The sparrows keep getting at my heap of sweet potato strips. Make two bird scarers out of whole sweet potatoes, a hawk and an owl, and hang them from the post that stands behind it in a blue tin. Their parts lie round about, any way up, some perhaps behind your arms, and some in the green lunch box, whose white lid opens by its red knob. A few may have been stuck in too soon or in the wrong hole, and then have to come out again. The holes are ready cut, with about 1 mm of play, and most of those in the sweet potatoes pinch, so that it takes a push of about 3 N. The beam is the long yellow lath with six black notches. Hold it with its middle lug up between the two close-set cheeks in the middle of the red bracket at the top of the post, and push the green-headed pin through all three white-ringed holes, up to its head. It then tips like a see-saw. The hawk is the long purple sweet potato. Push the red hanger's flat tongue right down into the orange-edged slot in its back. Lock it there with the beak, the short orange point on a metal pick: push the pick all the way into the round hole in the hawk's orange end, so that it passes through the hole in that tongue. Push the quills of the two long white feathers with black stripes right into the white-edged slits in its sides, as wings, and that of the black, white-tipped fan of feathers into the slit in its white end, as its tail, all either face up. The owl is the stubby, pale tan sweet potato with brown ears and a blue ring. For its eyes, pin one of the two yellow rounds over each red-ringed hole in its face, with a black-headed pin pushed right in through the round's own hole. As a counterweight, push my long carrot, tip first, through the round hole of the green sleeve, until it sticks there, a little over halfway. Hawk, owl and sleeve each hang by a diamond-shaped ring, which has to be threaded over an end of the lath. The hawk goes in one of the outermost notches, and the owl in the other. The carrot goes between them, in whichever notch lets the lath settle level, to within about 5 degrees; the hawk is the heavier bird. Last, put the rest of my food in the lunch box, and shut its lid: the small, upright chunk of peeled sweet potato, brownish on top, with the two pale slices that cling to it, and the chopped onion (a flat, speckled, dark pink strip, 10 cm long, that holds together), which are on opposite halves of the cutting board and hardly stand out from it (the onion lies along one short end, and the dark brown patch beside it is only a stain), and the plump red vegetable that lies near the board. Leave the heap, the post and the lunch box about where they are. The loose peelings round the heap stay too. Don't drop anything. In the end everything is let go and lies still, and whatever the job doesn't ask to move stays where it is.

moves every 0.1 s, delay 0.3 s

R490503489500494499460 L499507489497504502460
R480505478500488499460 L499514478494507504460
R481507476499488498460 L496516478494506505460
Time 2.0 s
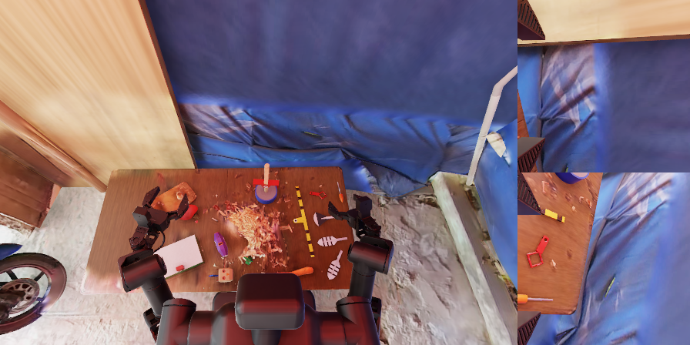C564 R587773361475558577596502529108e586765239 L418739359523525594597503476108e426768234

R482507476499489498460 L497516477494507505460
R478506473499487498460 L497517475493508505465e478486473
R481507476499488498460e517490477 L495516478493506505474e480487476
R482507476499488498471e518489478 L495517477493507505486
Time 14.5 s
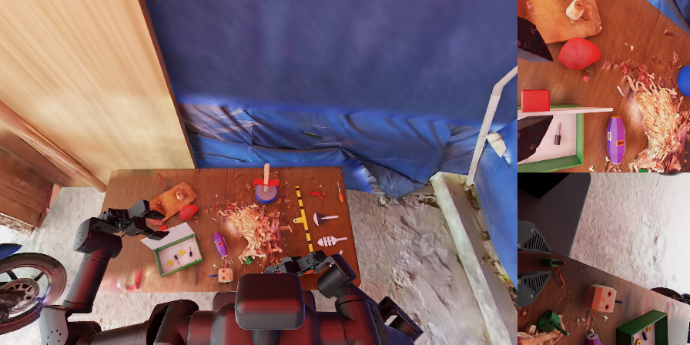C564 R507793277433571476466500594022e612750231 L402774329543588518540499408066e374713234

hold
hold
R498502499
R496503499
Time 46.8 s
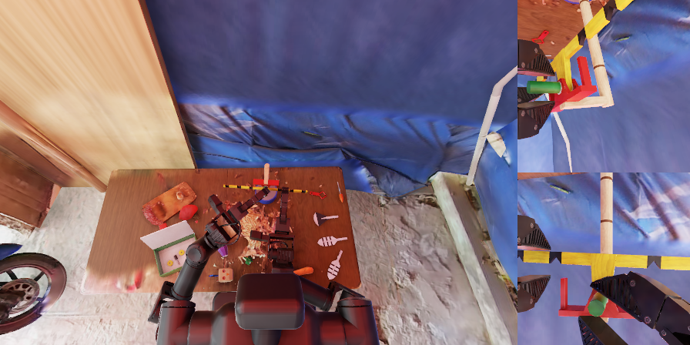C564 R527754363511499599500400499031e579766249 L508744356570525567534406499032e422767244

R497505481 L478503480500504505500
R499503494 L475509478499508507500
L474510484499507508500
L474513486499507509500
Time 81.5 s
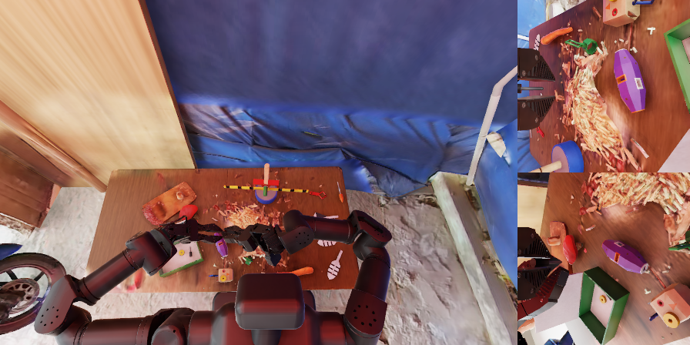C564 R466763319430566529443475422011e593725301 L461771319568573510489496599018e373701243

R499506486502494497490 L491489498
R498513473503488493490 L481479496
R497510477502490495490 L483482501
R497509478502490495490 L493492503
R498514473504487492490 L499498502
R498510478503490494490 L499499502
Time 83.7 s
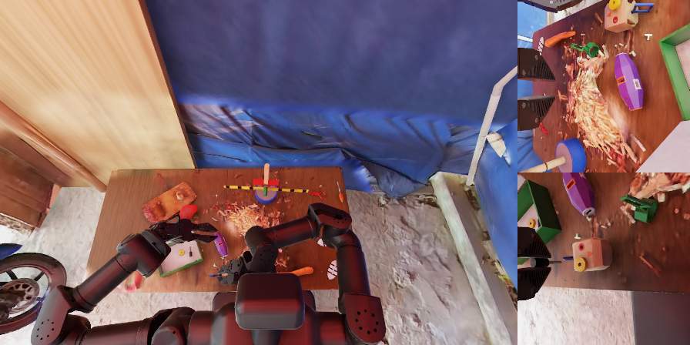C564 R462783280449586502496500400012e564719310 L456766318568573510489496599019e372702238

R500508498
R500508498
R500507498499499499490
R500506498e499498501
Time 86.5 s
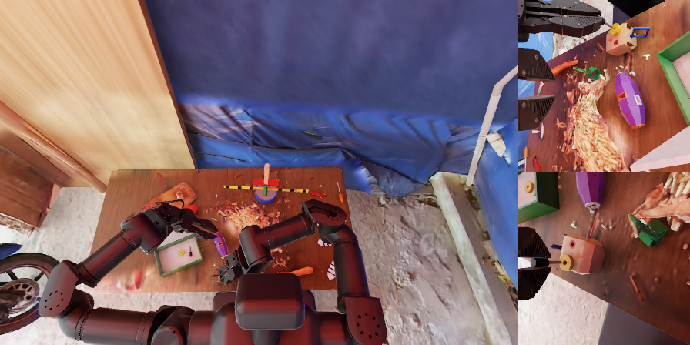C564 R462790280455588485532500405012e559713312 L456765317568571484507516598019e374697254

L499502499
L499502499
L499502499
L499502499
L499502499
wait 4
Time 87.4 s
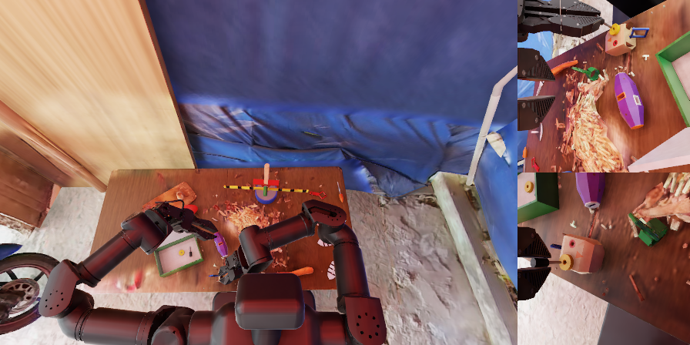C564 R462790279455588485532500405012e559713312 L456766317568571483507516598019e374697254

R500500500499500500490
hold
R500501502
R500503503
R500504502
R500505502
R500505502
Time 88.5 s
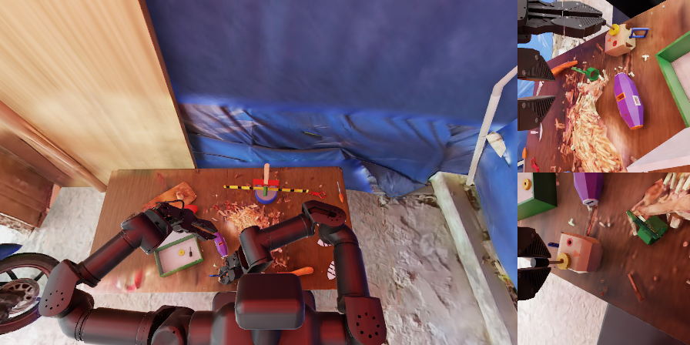C564 R462792279455588484532500405012e559713311 L456766317568571483507516598019e374697254

R500505503
R500505502
R500504501
R500505501
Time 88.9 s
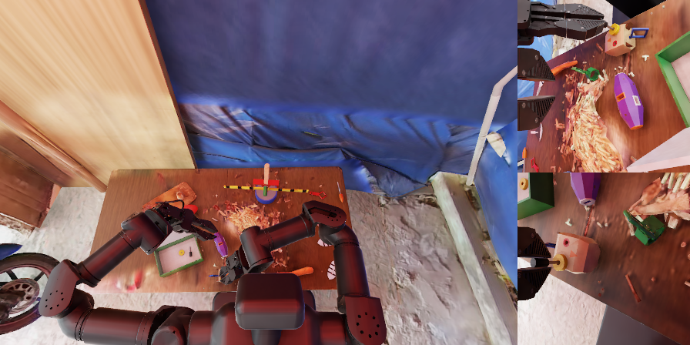C564 R462793279455588484532500405012e560714311 L456766317568571483507516598019e374697254

R500507501
R500507501
R500507501
R500507501e502509497
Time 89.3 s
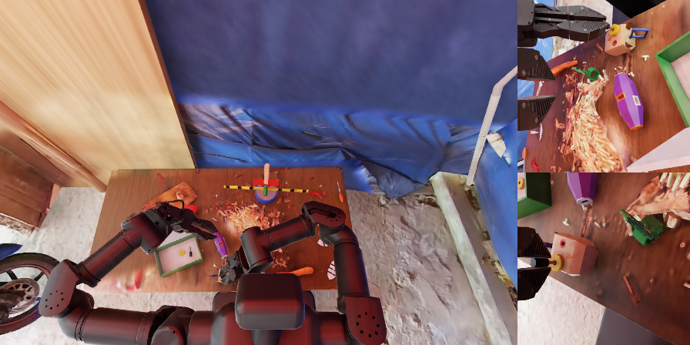C564 R462795280455588484532500405012e560715311 L456766317568571483507516598019e374697254

R501506501e502509497
R501504501
R501504501
R501504501
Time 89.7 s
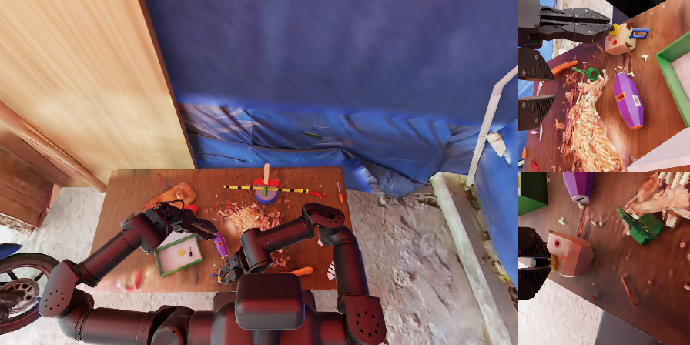C564 R462798280455588484532500405012e560716310 L456766317568571483507516598019e374697254

R501505501
R501506501
R500500500
R500500500500500500490
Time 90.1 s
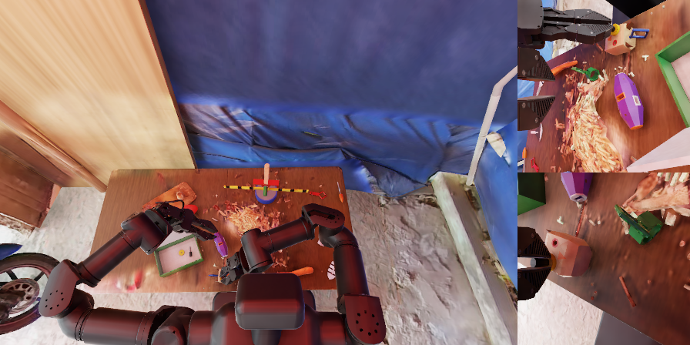C564 R462798279455588484532500405012e560718310 L456766317568571483507516598019e374697254

hold
hold
hold
hold
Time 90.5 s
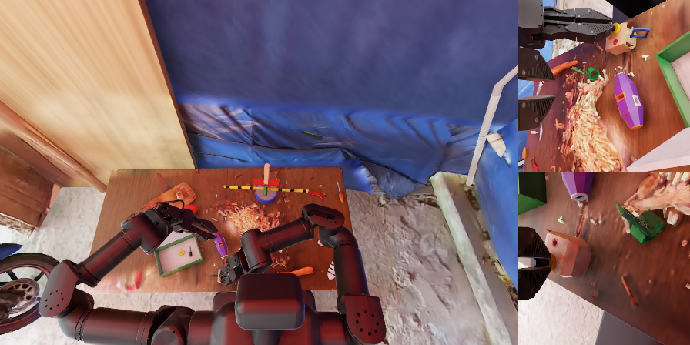C564 R462798279454588484532500405012e560718310 L456766317568571483507516598019e374697254

R500501501500500500514
R500501501500500500512
R500500501500500500510
hold
hold
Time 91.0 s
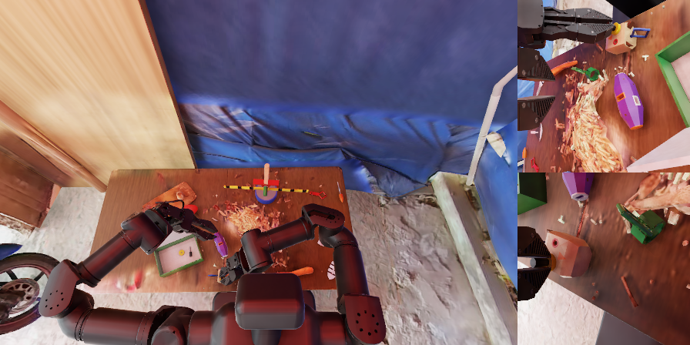C564 R462798279454587484533500405016e560718310 L456766317568571483507516598019e374697254

hold
hold
R508488504499502500500 L496503499498495501522
R517476506497503500500 L493506498496489502522
R521476507492507501523 L492506498495487503517
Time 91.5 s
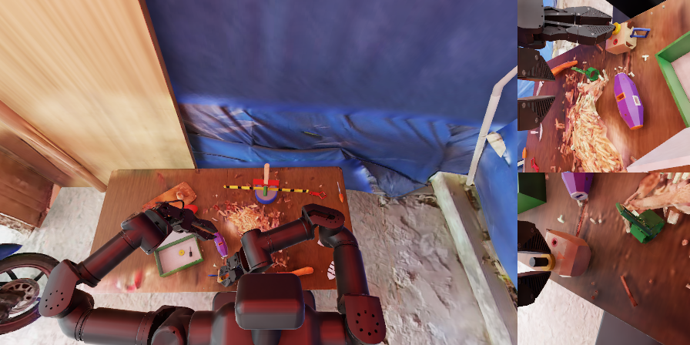C564 R462799279454587484533499406022e561718310 L456766317568571483507516598019e374697253

R521483506488510502523 L492504499496487503506
R523490504486512501518 L491504500496487503500
R523492503485513501507 L491505499496487503500
R523493503485514501500 L491505499496487503500
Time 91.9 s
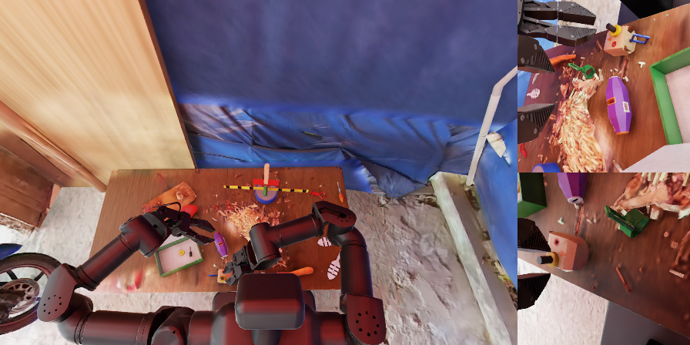C564 R468792280453586480526492404032e570716310 L453769316568573489492522597039e373698251

R523494504485514501500 L491504499496487503500
R522495503485514501500 L491504500496487503500
R522496503486515501500 L491504500496487503500
R522498502487515501500 L491505499495487503500
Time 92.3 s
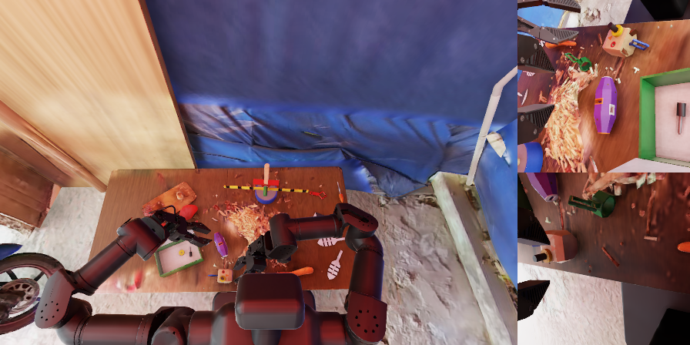C564 R478788281447580472509472404044e586719306 L449772316566575497472528592040e373699248

R522499503487515500500 L491505499495488503500
R522499503487516500500 L490505500496487503500
R521499503487516500500 L490505501496487503500
R522501502487516499500 L489505500496487503500
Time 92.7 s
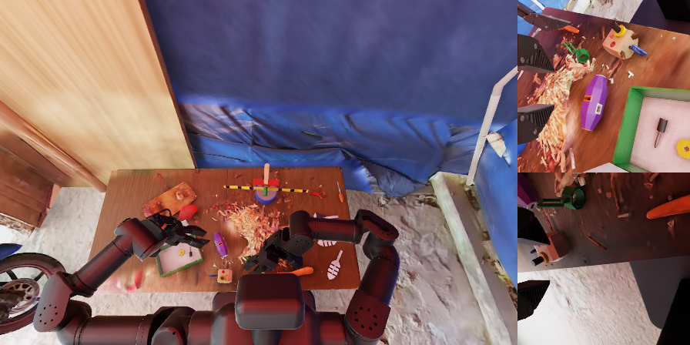C564 R487787282439573469490454412044e600721299 L446774315562578503454533583040e373699247

R521501503488516499500 L489505501496487504500
R521501503488516498500 L489505500495487504500
R521501503488516498500 L489505500495487503500
R521501503489516498500 L490506500496487503500
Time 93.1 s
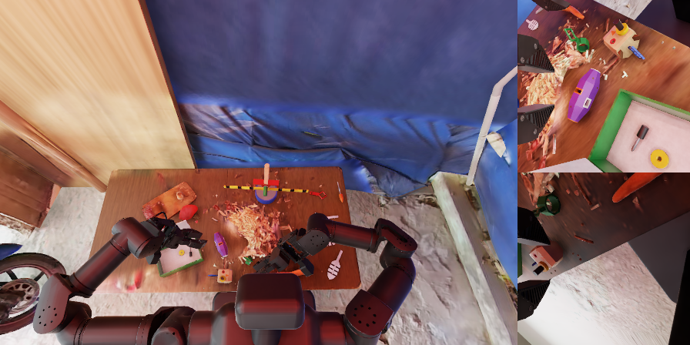C564 R495787283432567470472439426044e613721290 L442777315557581510438535570040e373699246

R521502502489517497500 L490507499495487503500
R521502501488517497500 L489508497495487503500
R521502501488516497500 L489508498495487503500
R521503501489516497500 L490507497495487503500
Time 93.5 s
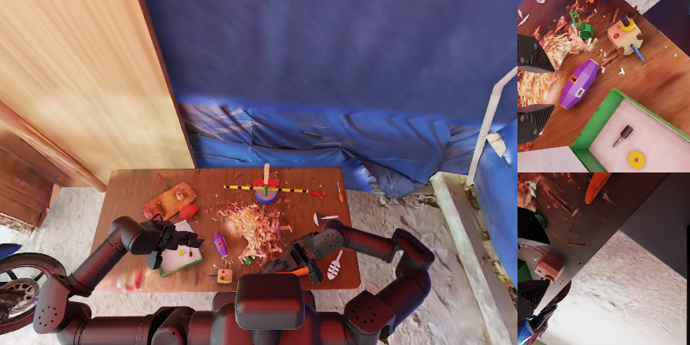C564 R503787284427564476455429446044e622718280 L438779315551585515424536554040e373699246

R520503501489516497500 L490507498495487503500
R521504499488516496500 L490508498495487503500
R521504500488516495500 L490508498495486503500
R521504500489516495500 L490508497494486503500
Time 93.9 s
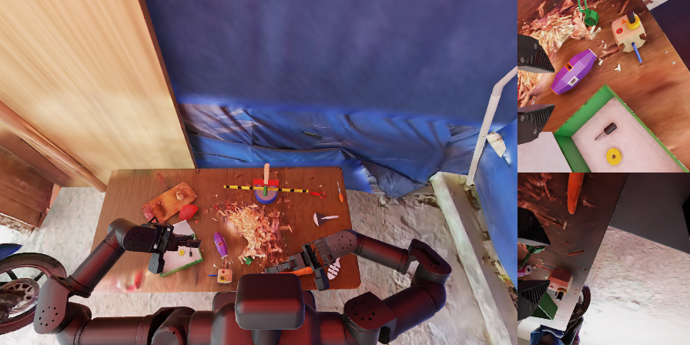C564 R511787286424563484443424470044e630714270 L434782314544588518414536536040e373700245

R520504500489516495500 L490508497494487503500
R520504499488516495500 L490508498495487503500
R519504499488516495500 L490507497495487503500
R520504500489516495500 L490508496495487503500
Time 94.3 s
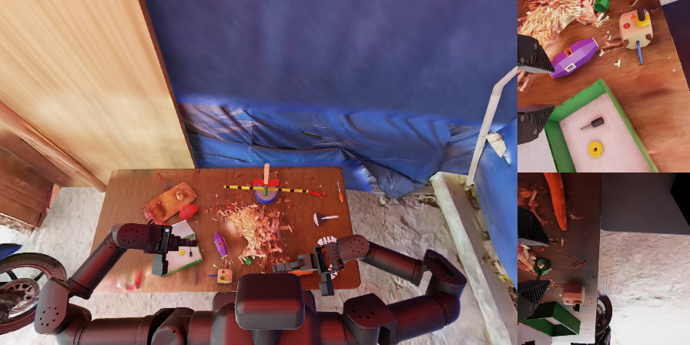C564 R520789287425566492434425496044e635709262 L430785313536591519407533516040e373701244

R520504499489515495500 L490508497495487503500
R520505499488515495500 L491508497495487502500
R519505500488515495500 L491507497495487502500
R519505500488515494500 L490507496495487503500
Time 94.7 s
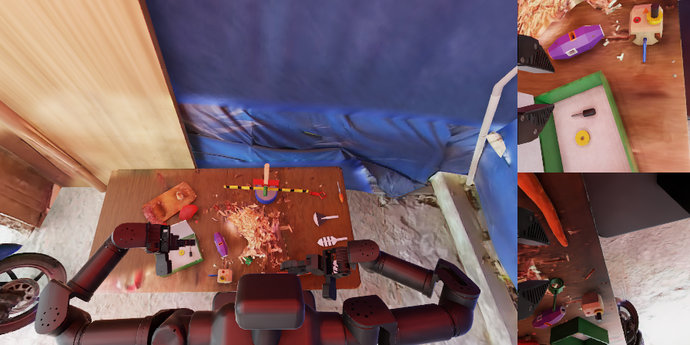C564 R527790287428569498432430524044e638703254 L425788313528594519404529496040e372701243

R518505500488515494500 L491507497495487503500
R518505500488515495500 L492508496494487503500
R519505499488515495500 L492508496494487503500
R519505500488515494500 L492507497495488503500
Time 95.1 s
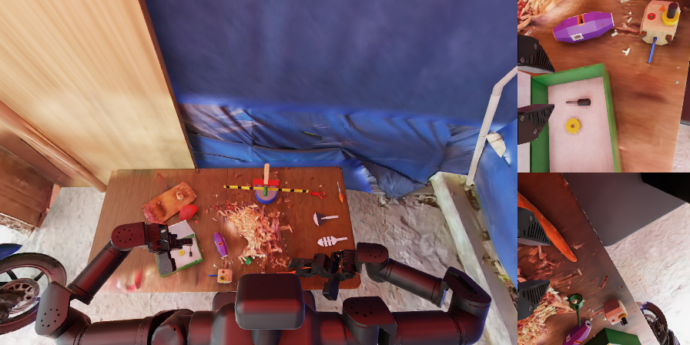C564 R535792288433574501436442550044e639698249 L421791312520596517406524475040e372702241

R518506500487514494500 L492507497495488503500
R517507500487514495500 L492507496495487503500
R518508501488514495500 L493507496495487503500
R518508500487514495500 L493507496495487502500
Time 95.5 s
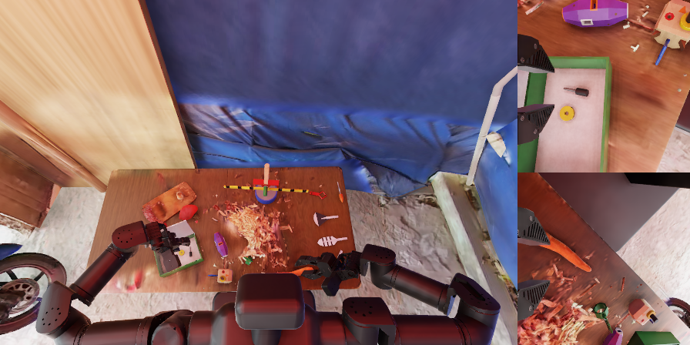C564 R543794289439580502445457572044e640694245 L417794311513598513412518456040e372703241

R518508500487514495500 L492507497495488502500
R510505500493508497500 L495504498496493502500
R509504501493507497500e500496504 L496504498497494502500
R510505500491508497500e500497504 L496504498497492502500
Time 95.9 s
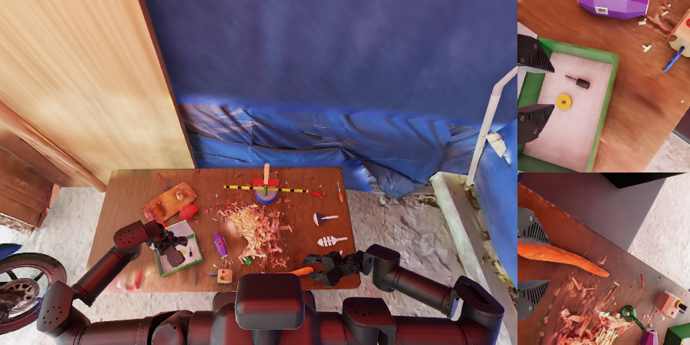C564 R551798289445583498460475588044e640692243 L413797310507599509422511439040e372703241

R511506501492508497500 L496504497497492501500
R506504500496505499500 L499502498498496500500
R504502501497504499500 L498502499498497501500
R505502500496504498500 L497502499498496501500
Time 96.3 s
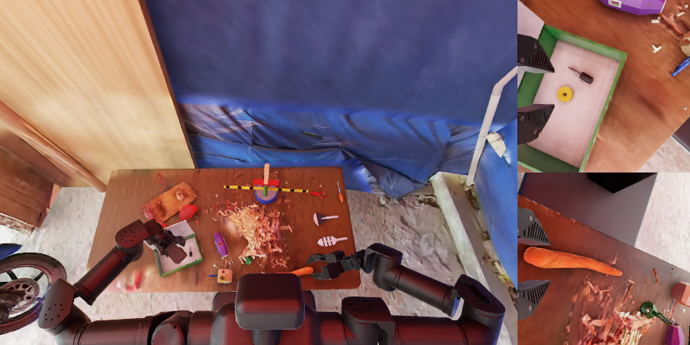C564 R556800289448585495470487595044e640691244 L411798310503600505429506430040e373703242

R506503501495504498500 L498502499498496501500
R504502502496504499500 L498503498498496501500
R504502502496505499500 L498503499498496501500
R504502501496504499500 L498502498498496501500
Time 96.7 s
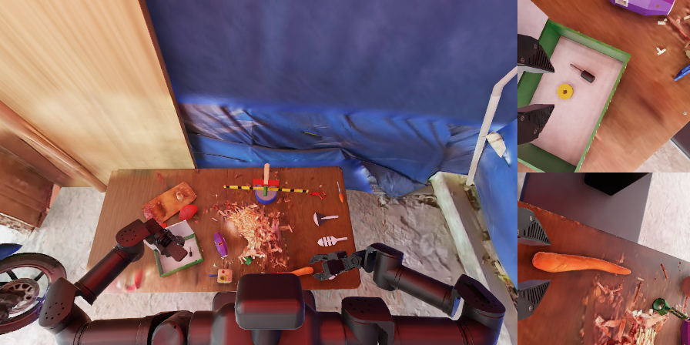C564 R558801289450586493476494597044e640691244 L409799310502600503433503426040e373703243

R502501502498502499500
hold
R498499501
R497498500
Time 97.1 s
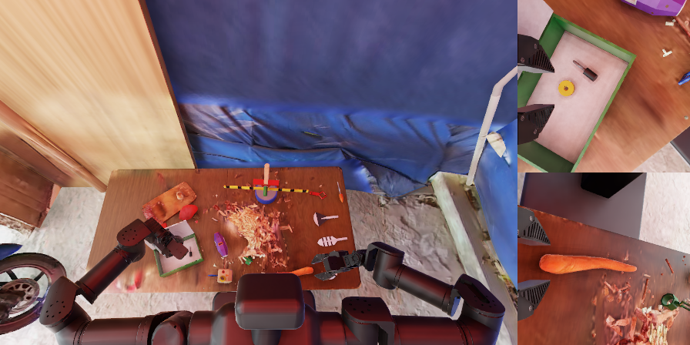C564 R561802289451587491482500598044e640691244 L408800309500600501438501422040e373703243

R497498500
R498499500
hold
hold
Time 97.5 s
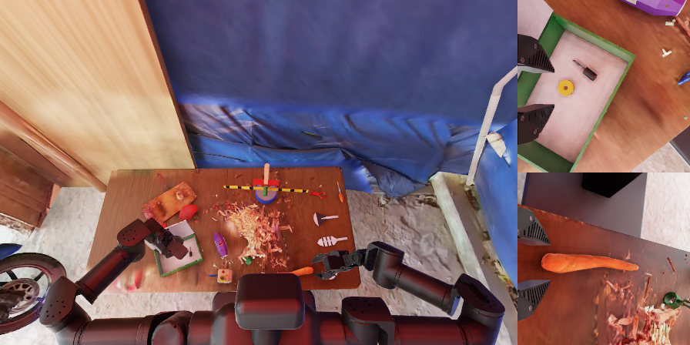C564 R561803289451587491482500598044e640692244 L408800309500600500438500422040e373703243

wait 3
L501503500
L502506499
L502506499
L502506498
L502506499
L502506499
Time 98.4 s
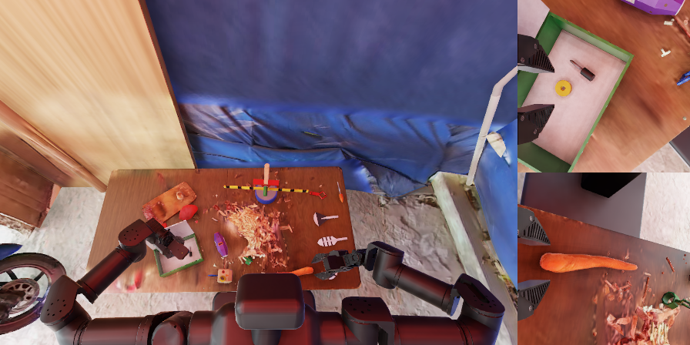C564 R560802290451587491482500598044e640692244 L409801309500600500438500422040e373703244

L502506499
L502507498
L502506498
L502506499
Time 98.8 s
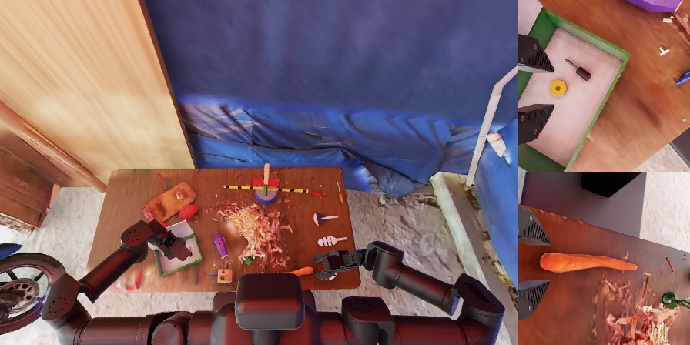C564 R560802290451587491482500598044e640692244 L410804308500600500438500422040e373703245

L502507500
L501506499
L500506499
L500507500
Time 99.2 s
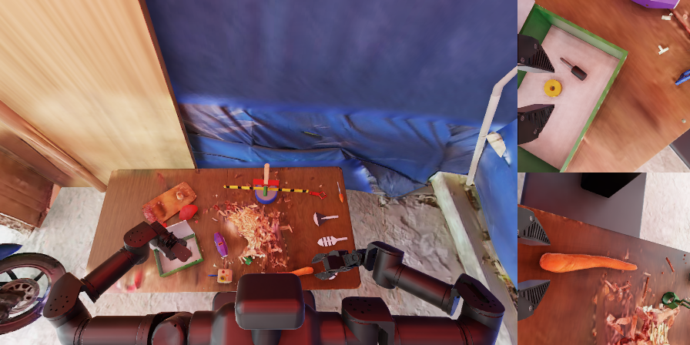C564 R560802290451587491482500598044e640692244 L411806307500600500438500422040e373703245

L499507500
L499507501
L499507501
L498506501
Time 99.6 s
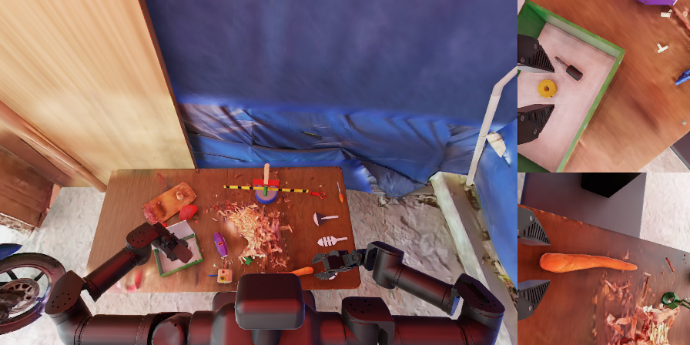C564 R560802290451587491482500598044e640692244 L411809307500600500437500422040e373703247

L498505500
L498503501
L499503501
L499503501
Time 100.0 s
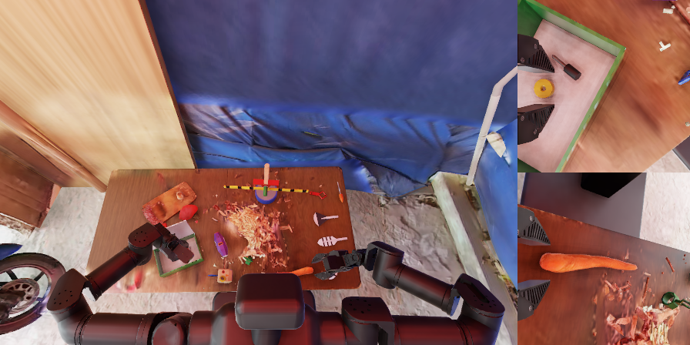C564 R560802290451587491482500598044e640692244 L411811307500600500438500422040e373703248

L499503501
L498503501
L499503501
L499503501
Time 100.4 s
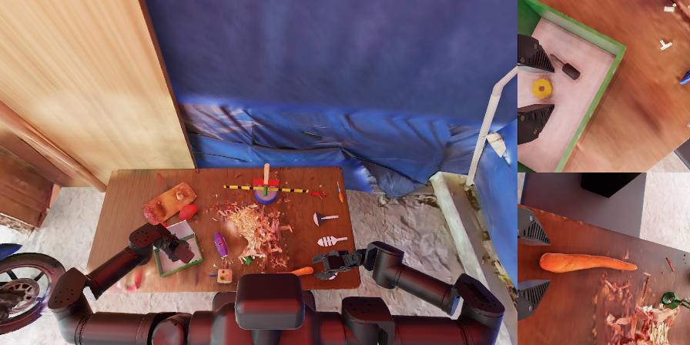C564 R560802290451587491482500598044e640692244 L411812307500600500437500422040e373704249

L500500500
hold
L500499500
hold
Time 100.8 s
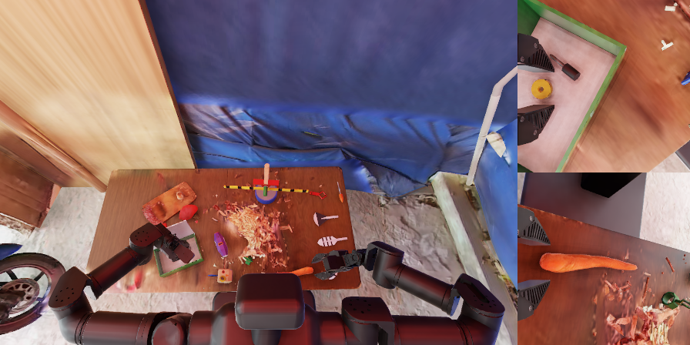C564 R560802290451587491482500598044e640692244 L412813307500600500437500422041e373704249

hold
hold
L499499501500500500460
L499498501500500500460
L500499501500500500468
